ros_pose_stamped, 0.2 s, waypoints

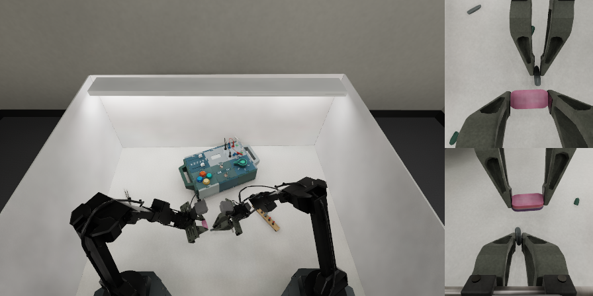R 258 32 49, -22 75 -62, 97 26 -3, 5. L 256 83 81, 19 -56 -81, -95 -32 -1, 36. Camera -127 18 975, 67 -1 -74, -1 -100 1
right_pose: {position: {x: 0.2583, y: 0.0320, z: 0.0491}, orientation: {x: -0.553, y: -0.711, z: -0.254, w: 0.353}}
right_gripper: {position: 0.0052}
left_pose: {position: {x: 0.2559, y: 0.0834, z: 0.0812}, orientation: {x: 0.772, y: -0.555, z: 0.254, w: 0.178}}
left_gripper: {position: 0.0358}

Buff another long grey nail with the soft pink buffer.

right_pose: {position: {x: 0.2633, y: 0.0330, z: 0.0571}, orientation: {x: -0.556, y: -0.706, z: -0.265, w: 0.350}}
right_gripper: {position: 0.0000}
left_pose: {position: {x: 0.2556, y: 0.0864, z: 0.0771}, orientation: {x: 0.778, y: -0.548, z: 0.251, w: 0.176}}
left_gripper: {position: 0.0000}
